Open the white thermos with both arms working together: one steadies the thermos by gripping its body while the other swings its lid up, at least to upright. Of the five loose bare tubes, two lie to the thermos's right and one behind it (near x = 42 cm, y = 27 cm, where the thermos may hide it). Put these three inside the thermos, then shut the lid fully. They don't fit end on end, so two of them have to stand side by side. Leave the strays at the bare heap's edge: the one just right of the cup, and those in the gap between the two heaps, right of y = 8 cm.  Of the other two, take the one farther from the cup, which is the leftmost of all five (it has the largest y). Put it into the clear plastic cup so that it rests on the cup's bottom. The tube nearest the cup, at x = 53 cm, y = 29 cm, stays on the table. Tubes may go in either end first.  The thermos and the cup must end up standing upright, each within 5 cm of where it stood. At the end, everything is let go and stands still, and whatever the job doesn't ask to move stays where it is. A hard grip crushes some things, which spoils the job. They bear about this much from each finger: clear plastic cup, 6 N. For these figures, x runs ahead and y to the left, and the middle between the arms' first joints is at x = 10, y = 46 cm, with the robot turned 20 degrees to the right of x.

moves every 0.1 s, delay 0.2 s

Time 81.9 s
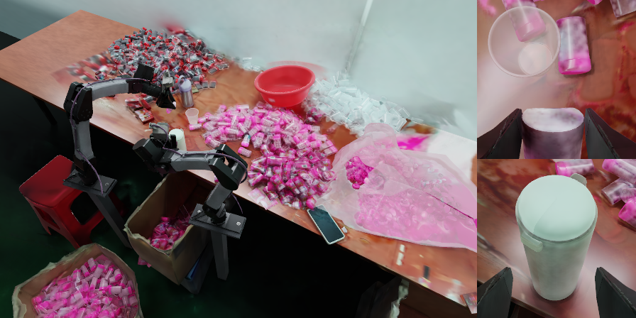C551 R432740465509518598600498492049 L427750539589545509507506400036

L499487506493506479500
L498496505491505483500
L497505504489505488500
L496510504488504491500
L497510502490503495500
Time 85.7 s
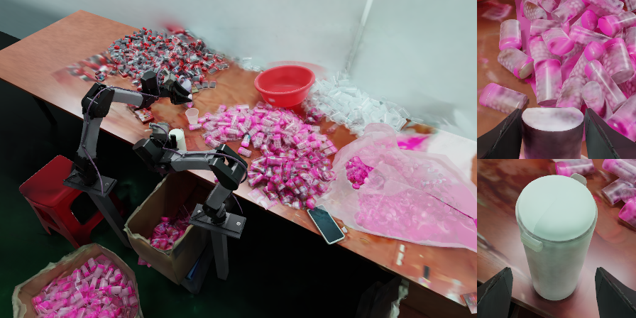C551 R432740465509518598600498492049 L447747546600501502502509400036

hold
hold
hold
hold
L501511500498500502500
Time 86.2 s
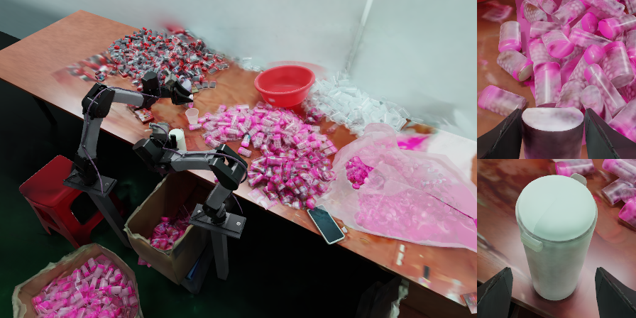C551 R432740465509518598600498492049 L448747546600501503503508400036

L502520501497500503500
L502527501496500504500
L503529501496501505500
L502527501497501505500
L502523501498501504500
L501514500
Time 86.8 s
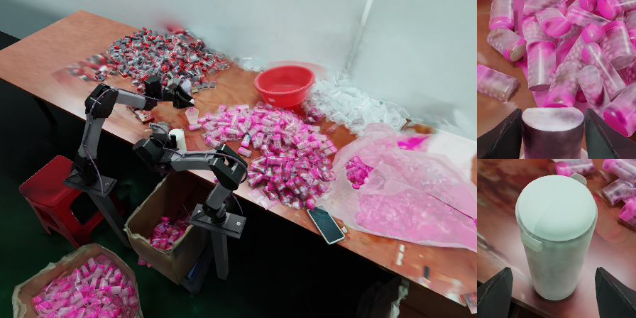C551 R432740465509518598600498492049 L448757546600506503503502400036

L501512500
L502512500500501502500
L502514500
L501510499
L501508499500501502500
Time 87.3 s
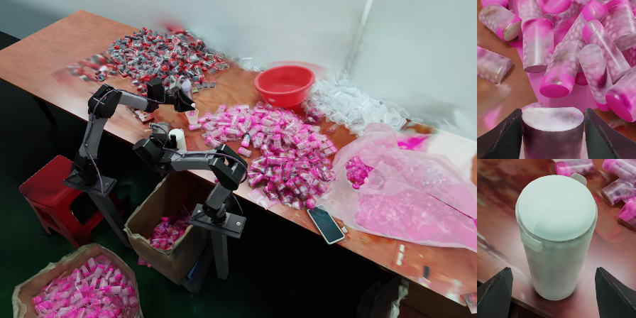C551 R432740465509518598600498492049 L449762547600508503503500400036

L501507500
L501509500500500502500
L501511499
L501511499500501502500
L500509499
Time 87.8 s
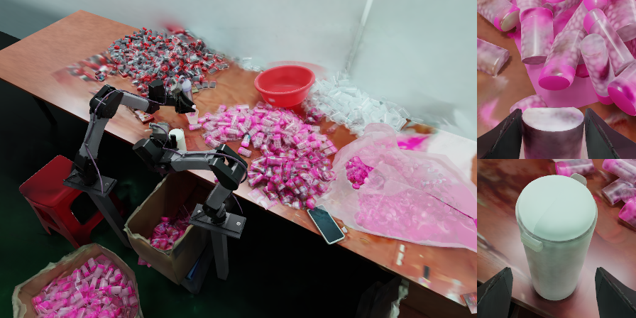C551 R432740465509518598600498492049 L449765547599510503503499400036

L500506499
L500502500
hold
hold
L499502499
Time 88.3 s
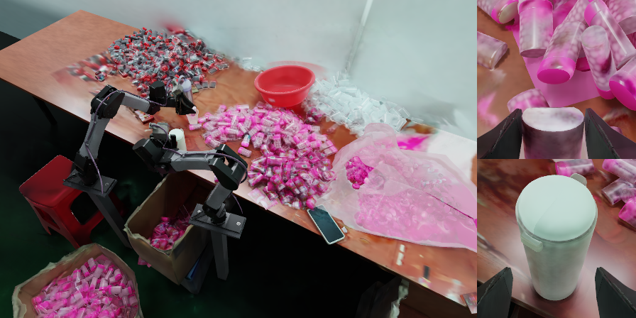C551 R432740465509518598600498492049 L449767547599511503503498400036

hold
hold
hold
hold
hold
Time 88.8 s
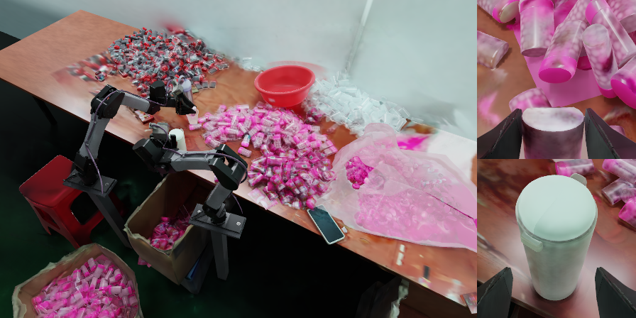C551 R432740465509518598600498492049 L449767547599511503503499400036

L500500499500500501514
L500500499500500501511
L500499499500500500507
L500497500
L500498500
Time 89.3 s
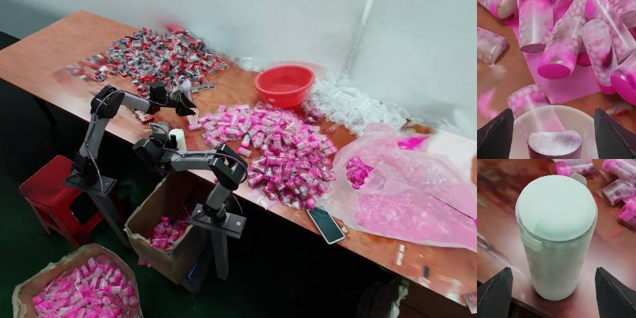C551 R432740465509518598600498492049 L449768547599512502503499400048

L500498499
L500485500502500498500
L500473500503500496500
L497460500505500494500
L494448499506500492500
L476445498506500493500
L459450497503500495500
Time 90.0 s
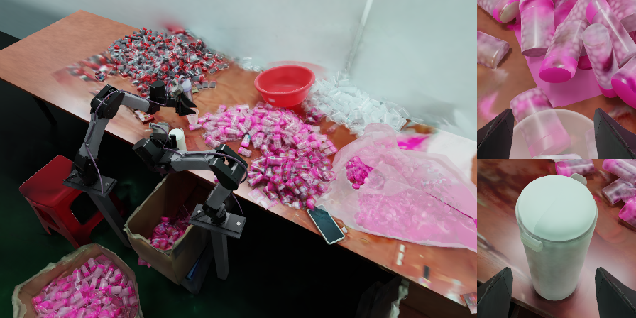C551 R432740465509518598600498492049 L449764547600509503503502400047

L451464498
L450474501
L459482498
L466485494
L477487494
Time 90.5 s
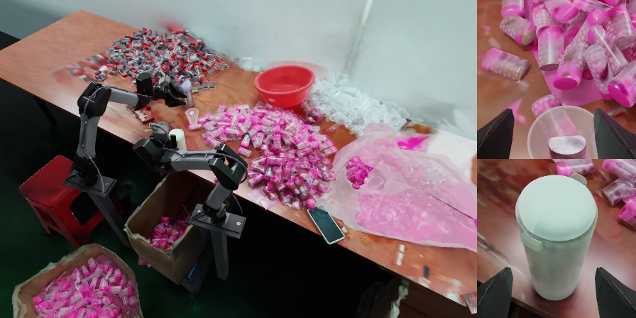C551 R432740465509518598600498492049 L435751548600505504504505400047

L485490495
L490492496
L491494496
L491494497
L491494497
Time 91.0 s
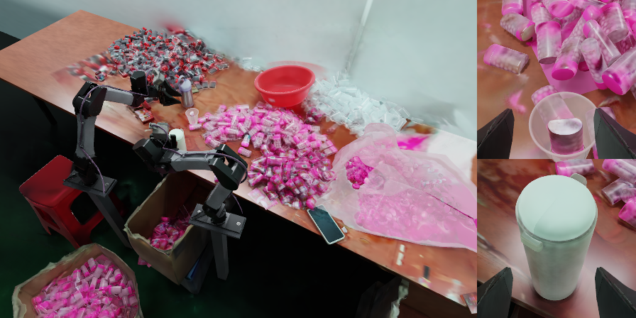C551 R432740465509518598600498492049 L432749547600505502502505400047

L492494498
L494496499
L497499500
hold
hold
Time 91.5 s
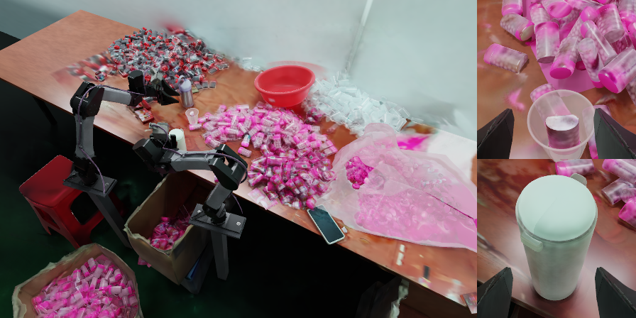C551 R432740465509518598600498492049 L430747546600504503502505400047

hold
hold
hold
hold
hold
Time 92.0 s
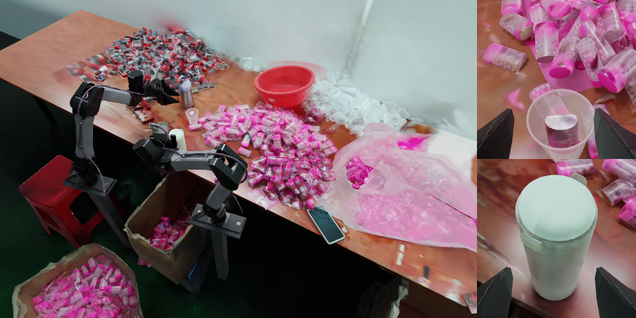C551 R432740465509518598600498492049 L430747546600504503502505400047

hold
hold
hold
hold
hold
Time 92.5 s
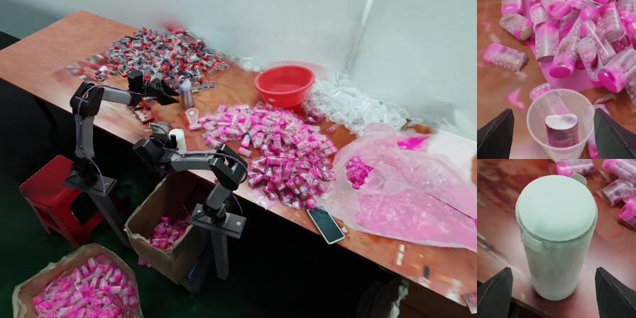C551 R432740465509518598600498492049 L430747546600504503502504400047

hold
hold
hold
hold
hold
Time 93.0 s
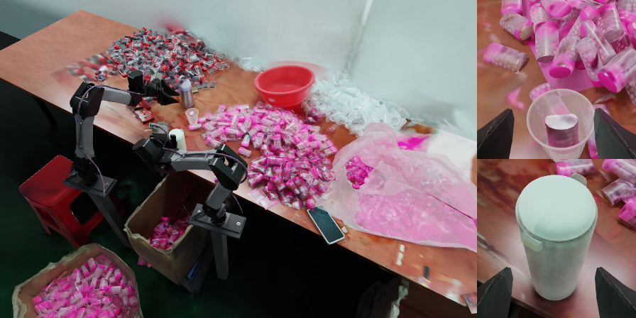C551 R432740465509518598600498492049 L430747546600504503502504400047

done
